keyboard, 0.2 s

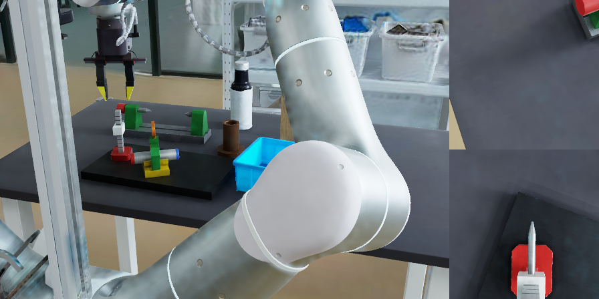R -257 376 1238, -1 100 -1, 100 1 1, 46. L -450 340 1387, 5 100 7, 79 0 -61, 27. Camera 560, 0 39 92, 100 1 0

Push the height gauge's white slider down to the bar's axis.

R> d1 f3 s1 x1
